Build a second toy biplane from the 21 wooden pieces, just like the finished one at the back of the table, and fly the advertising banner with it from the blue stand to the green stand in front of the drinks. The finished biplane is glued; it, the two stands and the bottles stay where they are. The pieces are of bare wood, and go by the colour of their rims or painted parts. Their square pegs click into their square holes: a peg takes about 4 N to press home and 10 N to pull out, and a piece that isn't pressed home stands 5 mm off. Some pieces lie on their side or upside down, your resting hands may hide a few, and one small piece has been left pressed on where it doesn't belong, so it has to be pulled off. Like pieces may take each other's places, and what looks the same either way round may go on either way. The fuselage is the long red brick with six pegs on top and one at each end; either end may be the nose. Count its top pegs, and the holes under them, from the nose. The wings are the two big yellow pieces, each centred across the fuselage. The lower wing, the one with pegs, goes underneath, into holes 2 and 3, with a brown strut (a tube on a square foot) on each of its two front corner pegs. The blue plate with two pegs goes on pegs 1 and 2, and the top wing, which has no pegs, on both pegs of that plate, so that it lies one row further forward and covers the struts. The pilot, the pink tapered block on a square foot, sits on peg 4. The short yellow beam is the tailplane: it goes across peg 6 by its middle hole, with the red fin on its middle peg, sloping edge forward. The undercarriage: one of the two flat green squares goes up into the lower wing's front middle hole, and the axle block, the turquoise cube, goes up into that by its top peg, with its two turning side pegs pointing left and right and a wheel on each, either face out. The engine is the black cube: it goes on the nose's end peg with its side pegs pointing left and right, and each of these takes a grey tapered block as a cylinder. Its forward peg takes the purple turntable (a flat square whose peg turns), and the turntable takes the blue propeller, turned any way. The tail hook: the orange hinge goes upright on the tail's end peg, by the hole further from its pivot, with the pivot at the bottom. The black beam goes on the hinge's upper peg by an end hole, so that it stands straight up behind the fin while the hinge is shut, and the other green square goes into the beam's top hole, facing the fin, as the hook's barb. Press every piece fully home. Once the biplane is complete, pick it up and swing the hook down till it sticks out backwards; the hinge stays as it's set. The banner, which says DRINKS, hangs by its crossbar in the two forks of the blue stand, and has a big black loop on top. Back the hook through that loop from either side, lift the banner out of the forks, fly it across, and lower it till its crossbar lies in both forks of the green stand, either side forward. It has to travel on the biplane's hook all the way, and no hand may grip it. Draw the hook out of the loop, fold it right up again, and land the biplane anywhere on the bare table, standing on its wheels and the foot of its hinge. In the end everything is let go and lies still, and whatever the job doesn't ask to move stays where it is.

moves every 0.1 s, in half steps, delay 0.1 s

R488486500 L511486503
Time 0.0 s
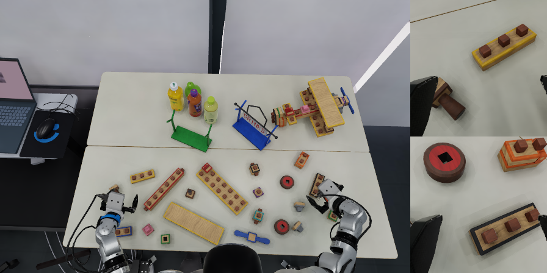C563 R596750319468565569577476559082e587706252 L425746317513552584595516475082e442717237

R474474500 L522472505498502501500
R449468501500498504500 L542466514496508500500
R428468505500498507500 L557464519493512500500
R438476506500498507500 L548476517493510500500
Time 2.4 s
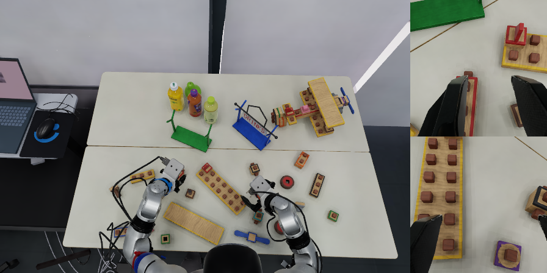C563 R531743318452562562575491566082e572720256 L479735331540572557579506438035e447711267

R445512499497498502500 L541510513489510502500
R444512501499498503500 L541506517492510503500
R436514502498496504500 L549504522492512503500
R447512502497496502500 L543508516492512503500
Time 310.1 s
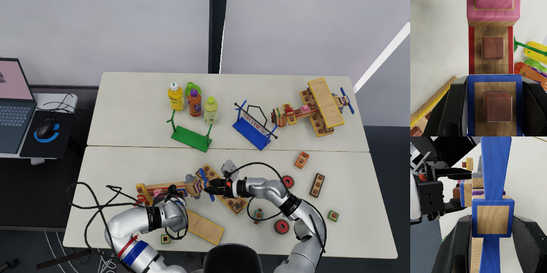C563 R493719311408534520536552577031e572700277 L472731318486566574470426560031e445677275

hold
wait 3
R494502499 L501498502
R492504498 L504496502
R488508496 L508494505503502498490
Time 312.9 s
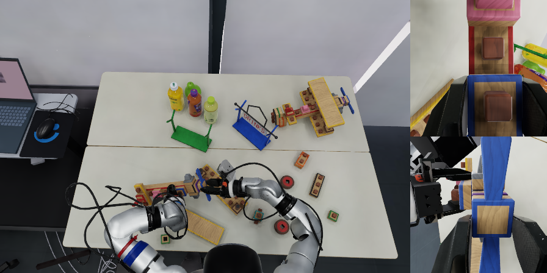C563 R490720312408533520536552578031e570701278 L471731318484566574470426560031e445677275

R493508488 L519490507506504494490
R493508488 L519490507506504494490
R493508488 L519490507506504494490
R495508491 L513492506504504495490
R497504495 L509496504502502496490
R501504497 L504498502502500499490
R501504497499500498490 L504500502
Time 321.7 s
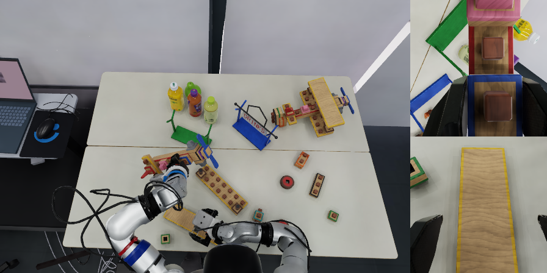C563 R484750288432562539547497588081e562716271 L480705339500560580452430552031e448668275

L585406527512504450490
L586406522511504449490
L583406517508504448490
L583404512506504449490
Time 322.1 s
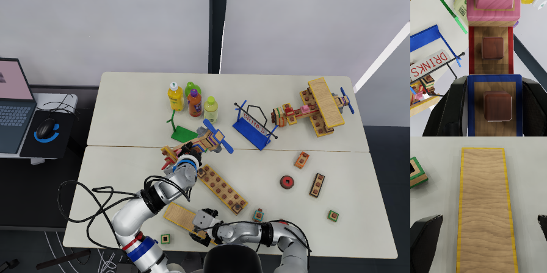C563 R484750288432562539547497588081e562716271 L493691343516554583435443550031e453665278

L577404507506502449490
L575404500503504449490
L572408495501504448490
L571408494499504449490
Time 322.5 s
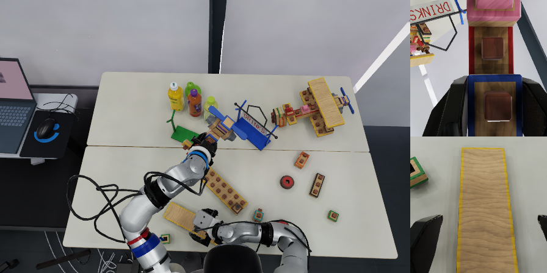C563 R484750288432562539547497588081e562716271 L506678344530547583423461550031e458662280

L566410490495504449490
L563412484492506449490
L557416481490506450490
L556420480489506448490
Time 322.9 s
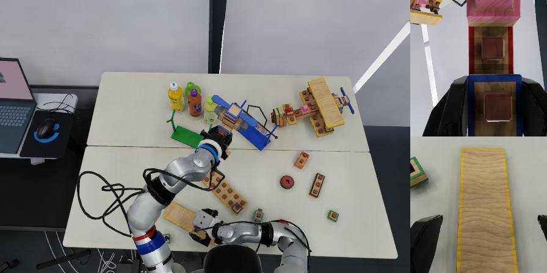C563 R484750288432562539547497588081e562716271 L516665343543541581416485552031e463659281

L554424476486506450490
L551426476484506451490
L547428473482506452490
L543432474481506451490
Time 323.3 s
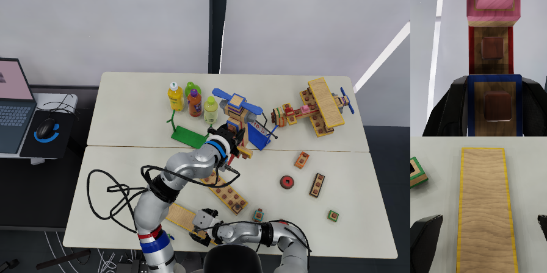C563 R484750288432562539547497588081e562716271 L523655340553536577416511553031e468657281

L540436473478506453490
L537436472478506453490
L534442472474508455490
L526446474474506455490
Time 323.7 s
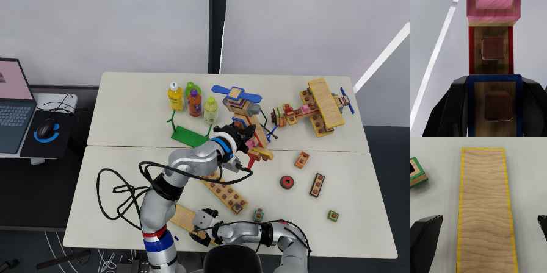C563 R484750288432562539547497588081e562716271 L528647338561533572422538549031e472656281

L526450474474506457490
L525450475474506457490
L521458477470506460490
L518460480469506458490
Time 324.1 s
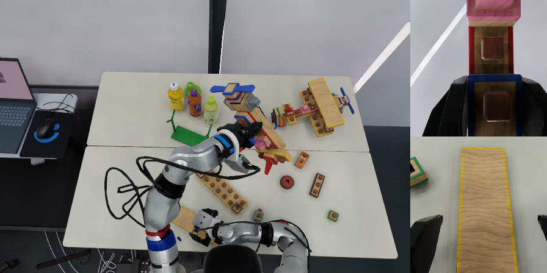C563 R484750288432562539547497588081e562716271 L531642335568530567432561541031e474656281

L515464482469506458490
L514468484468506459490
L510470486469504461490
L510472486467504462490
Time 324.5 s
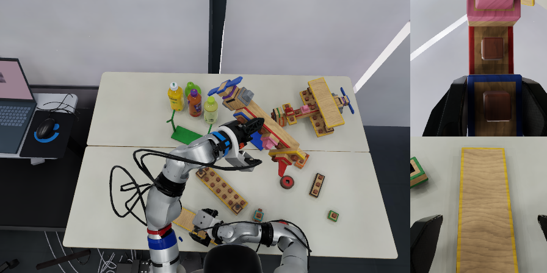C563 R484750288432562539547497588081e562716271 L532639334574527562447581527031e474657282

L504478491467502462490
L500480493467502462490
L499484494468502463490
L497482495468502463490
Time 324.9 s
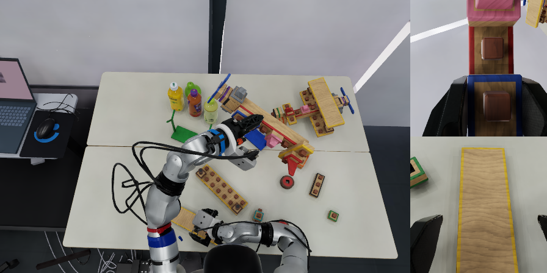C563 R484750288432562539547497588081e562716271 L532639334578526558464593508031e473659283

L493484500468500463490
L491486501468500463490
L488490503471498464490
L488492500473498467490
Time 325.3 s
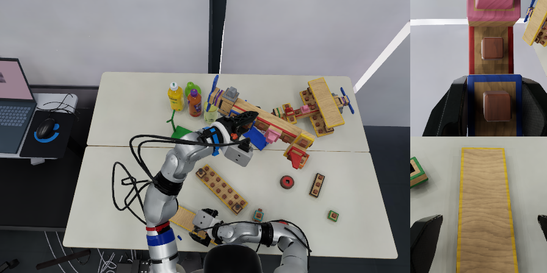C563 R484750288432562539547497588081e562716271 L530641336580524555481597486031e471663285

L492488498481498474490
L495484496488498477490
L494486499492498479490
L493488500490498480490
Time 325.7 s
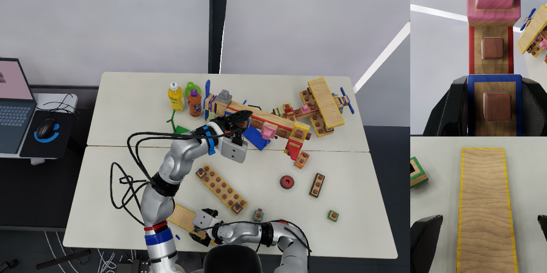C563 R484750288432562539547497588081e562716271 L528643337581522554492596473031e468665285

L493488500490498480490
L493486500493498481490
L496482498498500485490
L501478494503502489490
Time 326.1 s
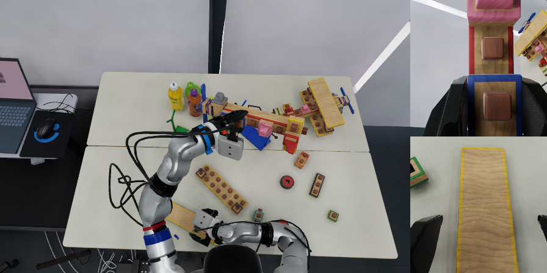C563 R484750288432562539547497588081e562716271 L526645338581521554500593464031e467668286

L503478493505502492490
L503478493505502492490
L505478492505502492490
L505478492505502492490
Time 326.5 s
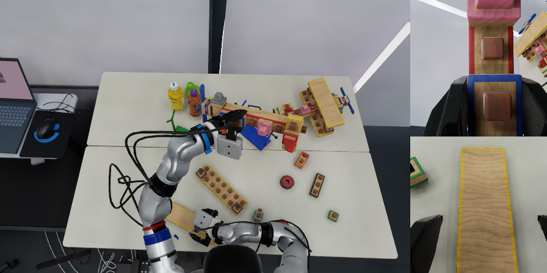C563 R484750288432562539547497588081e562716271 L526645338581521554502593463031e466668286

L505482492506502494490
L503488493
L504494495
L501496497
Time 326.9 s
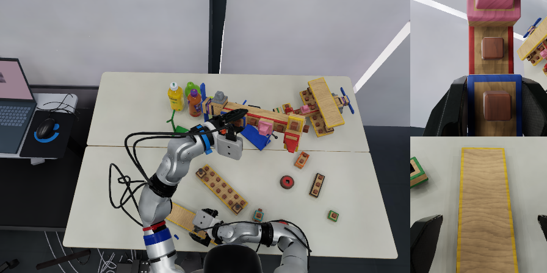C563 R484750288432562539547497588081e562716271 L526643338582517554504593465031e467668286

hold
hold
L490510506489496490490
L479522515476492480490
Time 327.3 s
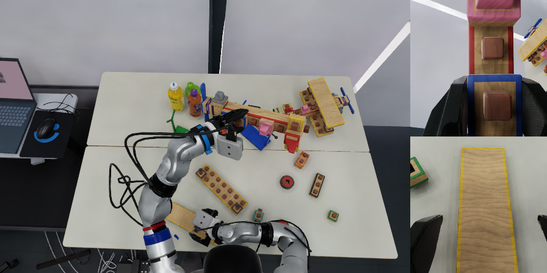C563 R484750288432562539547497588081e562716271 L526642337583516554505593464031e466668286

L469532522467490473490
L464534522464488473490
L460536520466488472490
L458540519466486472490
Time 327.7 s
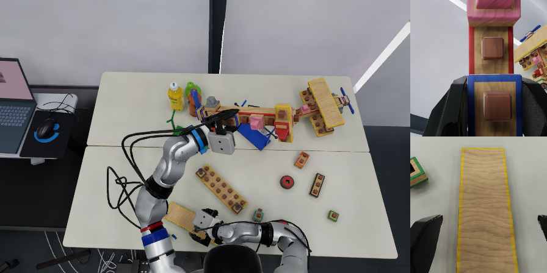C563 R484750288432562539547497588081e562716271 L522648340581515556520583449031e463673286

L458546519466486472490
L454546517469484472490
L453548515469482472490
L449548513472482473490
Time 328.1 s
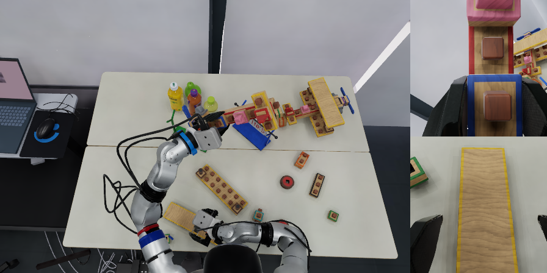C563 R484750288432562539547497588081e562716271 L514657344578513561539566436031e458680285

L448550511472482473490
L445552510472480473490
L464530503482488483490
L462532500483488484490
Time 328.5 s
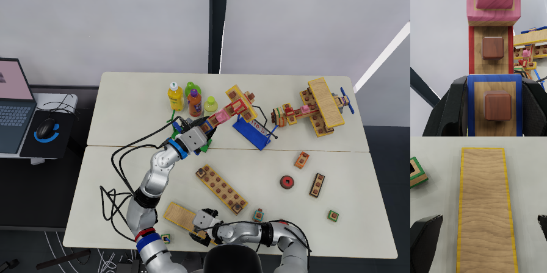C563 R484750288432562539547497588081e562716271 L505668346572514568556546431031e453688283

L456540501482484483490
L459542502484486486490
L458536497486486485490
L451540497485484483490
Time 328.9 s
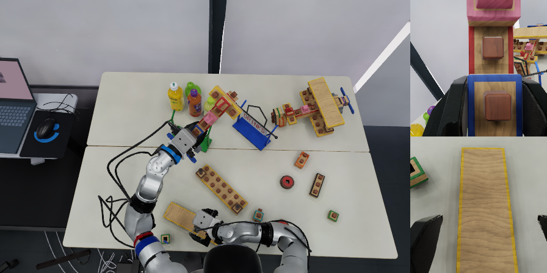C563 R484750288432562539547497588081e562716271 L499675347567515573566532433031e451693280

L456540497484484486490
L456538494485484488490
L451540493486482485490
L452544494485482488490
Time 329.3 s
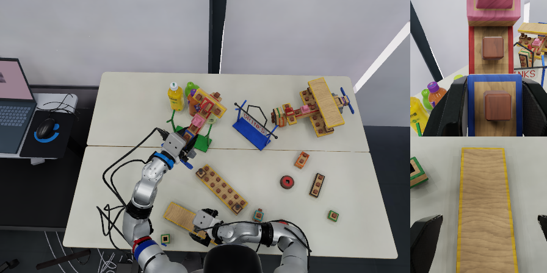C563 R484750288432562539547497588081e562716271 L490683347560518578576519438031e448699277

L452542490485482488490
L452542487487482487490
L454548486485482488490
L453544484487482487490
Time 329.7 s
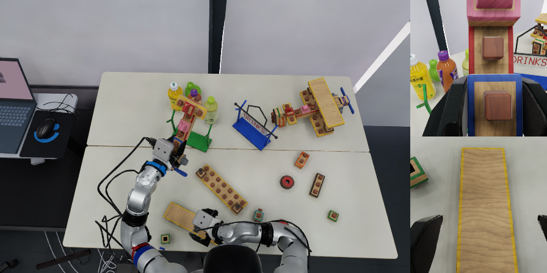C563 R484750288432562539547497588081e562716271 L481693345550523583585506447031e446704271

L451544481487482487490
L451546481486482490490
L450544479486482490490
L449544478488480491490e503530470
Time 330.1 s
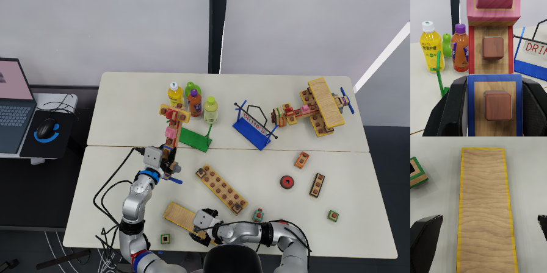C563 R484750288432562539547497588081e562716271 L471702343541528587591495459031e445710266

L448548476488480491490e504530469
L446546474489478493490
L444542474488478496490
L454536475491482496490
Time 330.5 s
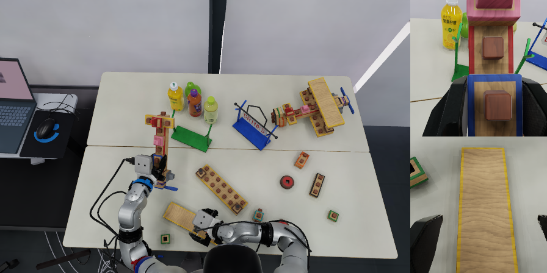C563 R484750288432562539547497588081e562716271 L462711339531533589595485472031e445714261

L466528479492488498490
L477524481493492497490
L483520484494494499490
L488518484
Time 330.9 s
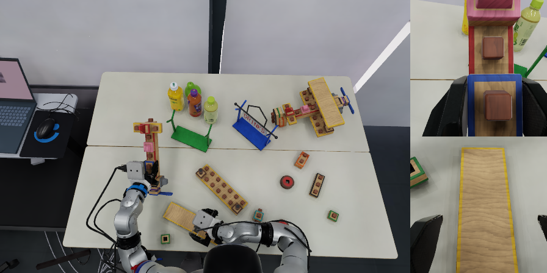C563 R484750288432562539547497588081e562716271 L455716336523538590597482483031e445717257

L492514486497498499490
L494512490
L495508491500498500490
L494512490
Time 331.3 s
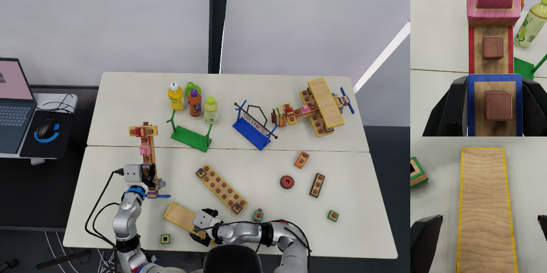C563 R484750288432562539547497588081e562716271 L452718334520539590597481487031e445717255

L491510489498498501490
L495508491
L500502496
L504504495
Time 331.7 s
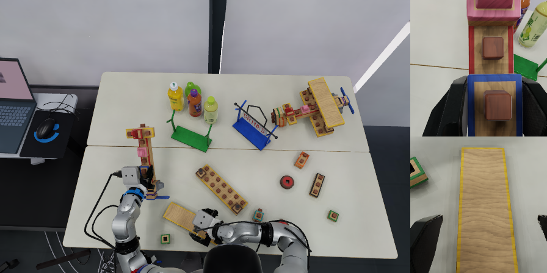C563 R484750288432562539547497588081e562716271 L450719333518540590597480490031e445718254

L504504495
L504502495
L505502497
L503502498
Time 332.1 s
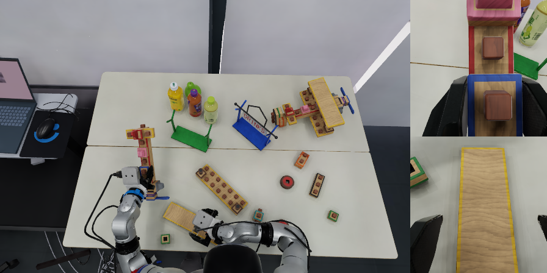C563 R484750288432562539547497588081e562716271 L450720333518541590597480490031e445718254

L503500498
hold
hold
hold
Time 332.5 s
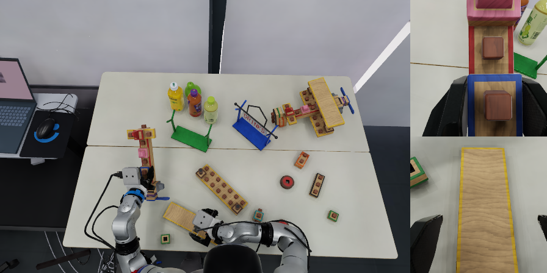C563 R484750288432562539547497588081e562716271 L451720333519540590597480489031e445718253

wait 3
R495518503
R491534505
R491530505
R493528504
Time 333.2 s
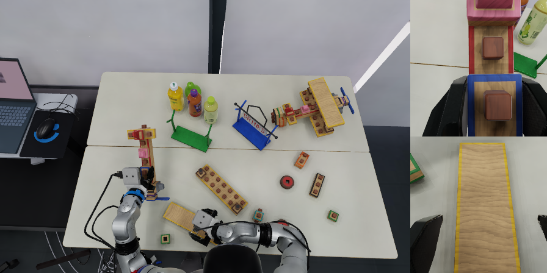C563 R483753289432562539547497588081e561717271 L451720333519540589597480488031e445718253

R492526503
R490530504
R492518503
R494516501
